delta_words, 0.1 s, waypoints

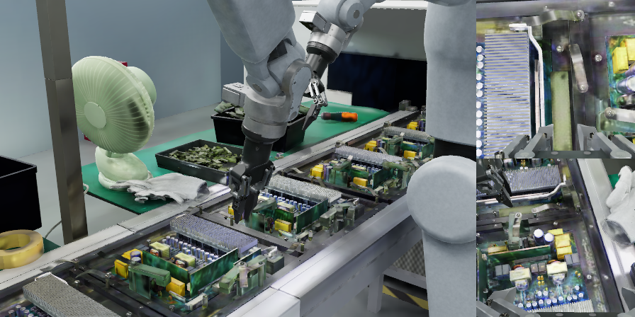R 103 291 1130, -44 82 -36, -64 -1 77, 102. L 6 412 919, -19 97 17, 67 0 74, 25. Camera 449, 0 31 95, 100 0 0

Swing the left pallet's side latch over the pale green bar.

R right 1 cw 1 open 1 L left 11 up 2 away 19 tipnear 1 cw 4 tipright 1 close 7
